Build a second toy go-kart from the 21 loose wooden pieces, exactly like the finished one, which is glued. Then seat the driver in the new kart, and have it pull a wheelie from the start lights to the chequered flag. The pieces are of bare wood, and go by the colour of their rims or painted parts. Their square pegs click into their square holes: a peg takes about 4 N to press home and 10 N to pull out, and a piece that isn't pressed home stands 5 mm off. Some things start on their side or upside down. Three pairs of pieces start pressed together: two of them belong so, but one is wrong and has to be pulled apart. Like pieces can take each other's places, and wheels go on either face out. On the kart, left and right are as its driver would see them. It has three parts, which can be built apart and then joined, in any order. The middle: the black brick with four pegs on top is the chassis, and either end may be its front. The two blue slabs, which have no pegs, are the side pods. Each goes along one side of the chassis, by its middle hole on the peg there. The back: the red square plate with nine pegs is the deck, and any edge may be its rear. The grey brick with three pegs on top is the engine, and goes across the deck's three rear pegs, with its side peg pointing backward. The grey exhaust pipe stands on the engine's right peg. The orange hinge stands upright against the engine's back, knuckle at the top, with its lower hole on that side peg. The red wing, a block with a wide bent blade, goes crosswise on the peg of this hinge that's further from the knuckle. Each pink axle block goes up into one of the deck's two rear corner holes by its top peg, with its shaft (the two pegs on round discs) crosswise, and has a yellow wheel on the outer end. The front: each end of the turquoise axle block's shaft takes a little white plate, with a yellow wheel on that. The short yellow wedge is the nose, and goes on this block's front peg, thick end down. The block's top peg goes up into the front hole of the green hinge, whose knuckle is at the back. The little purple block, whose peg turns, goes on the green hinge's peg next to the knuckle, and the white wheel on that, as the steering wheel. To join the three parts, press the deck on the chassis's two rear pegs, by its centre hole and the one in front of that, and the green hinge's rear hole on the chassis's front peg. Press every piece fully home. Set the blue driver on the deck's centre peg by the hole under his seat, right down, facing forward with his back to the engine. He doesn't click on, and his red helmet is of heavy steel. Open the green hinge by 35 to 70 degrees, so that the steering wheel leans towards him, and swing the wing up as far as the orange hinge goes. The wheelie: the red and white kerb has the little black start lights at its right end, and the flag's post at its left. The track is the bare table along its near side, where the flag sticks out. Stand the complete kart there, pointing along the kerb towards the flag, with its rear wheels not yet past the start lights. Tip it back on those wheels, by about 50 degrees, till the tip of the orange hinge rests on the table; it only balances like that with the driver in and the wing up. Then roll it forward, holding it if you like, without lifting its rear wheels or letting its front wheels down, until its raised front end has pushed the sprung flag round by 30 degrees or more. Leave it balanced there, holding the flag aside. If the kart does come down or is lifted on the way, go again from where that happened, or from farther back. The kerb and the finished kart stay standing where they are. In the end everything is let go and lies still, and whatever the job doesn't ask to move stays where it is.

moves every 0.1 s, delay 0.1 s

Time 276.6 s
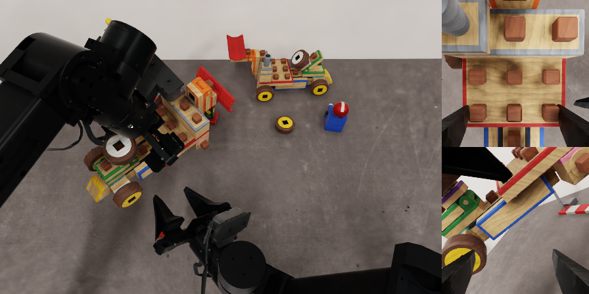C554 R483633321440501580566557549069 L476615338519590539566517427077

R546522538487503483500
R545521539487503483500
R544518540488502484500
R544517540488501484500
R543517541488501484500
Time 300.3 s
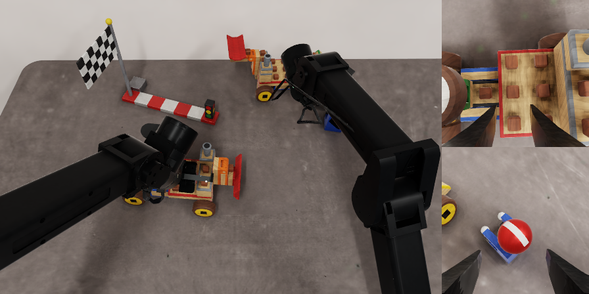C554 R574653388558571539556500417058 L479658342506588547599499489028

L500496506503498499500
L500495505503498499500
L499495504503498499500
L499495504503498500500
L499496503
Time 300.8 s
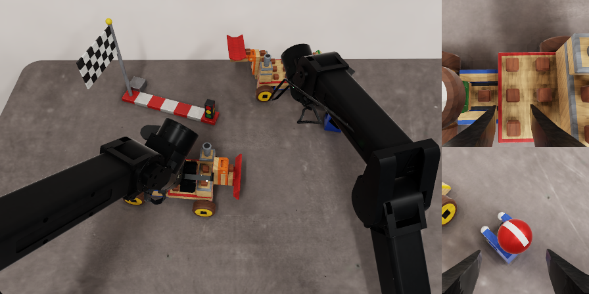C554 R574653388558571539556500417058 L480658343506587548600498491028

L500497502
L501497502
L501498501
L501498501
hold
hold
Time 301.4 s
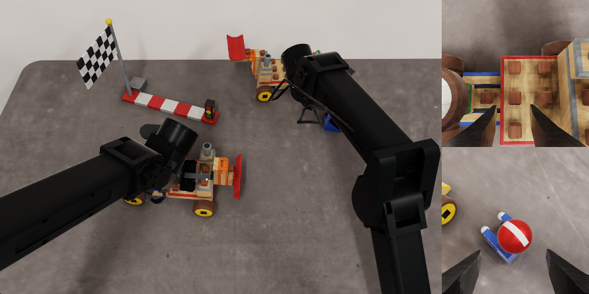C554 R574653388558571539556500417058 L479658343505587550600499492028

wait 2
L501503501
L502505503500500499500
L502506503
L501506503
L500506501
L499505501
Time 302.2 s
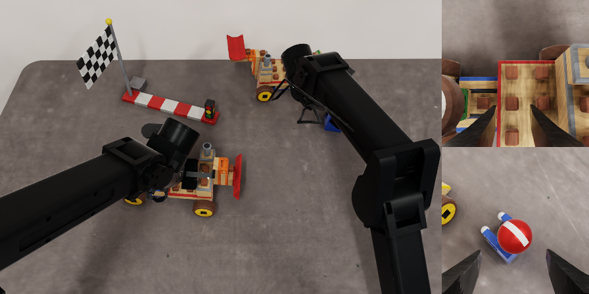C554 R574653388558571539556500417058 L480658345505586551600498492028

L499504500
L499505500
L499504500
L499504499
L499503499
L500503499
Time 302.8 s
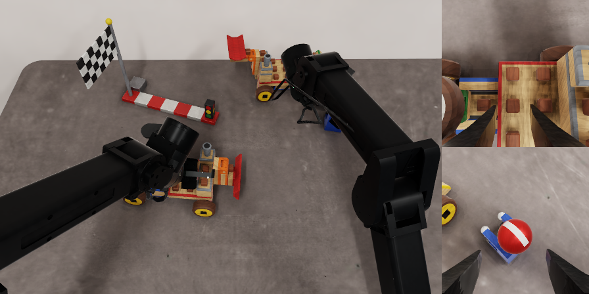C554 R574653388558571539556500417058 L480659345506586551600498492028

L500502499
hold
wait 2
L500501500
L499503499
L499505501
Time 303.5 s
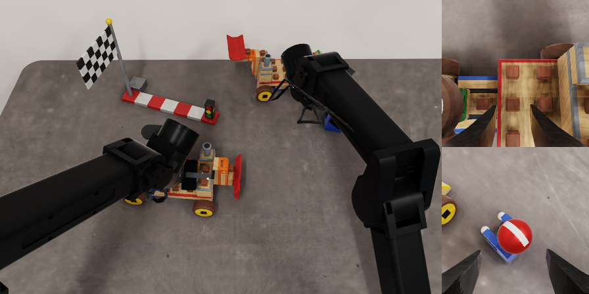C554 R574653388558571539556500417058 L480660345506586550600498492028

L500506503
L501506505
L501504503
L500503502
L500503503
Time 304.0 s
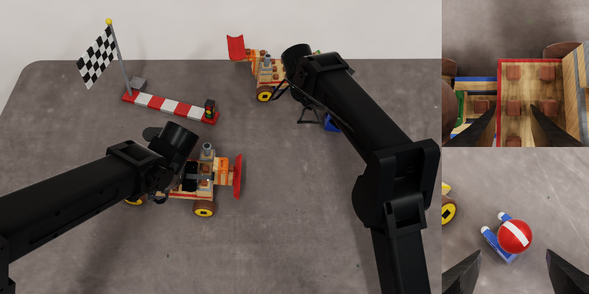C554 R574653388558571539556500417058 L480662346506586550600498492028

L500503502500501500492
L500501501500501500492
hold
hold
hold
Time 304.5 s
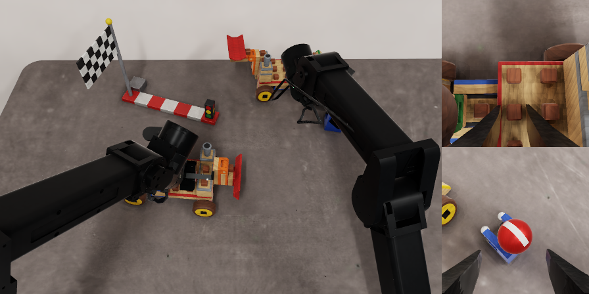C554 R574653388558571539556500417058 L480663346506586550600498492021

hold
L501500500500500500479
L500501500500500500479
L500501500500500500487
L500500500500500500487
L500500500500500500487
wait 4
L500494500
L500488500
L500480499
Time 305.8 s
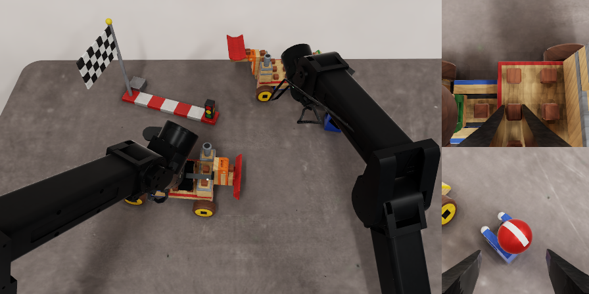C554 R574653388558571539556500417058 L480663346506587550600498492013

L501471501
L503460515503502499490
L505451529505505498490
L506457541507507498490
L503471542505507500490
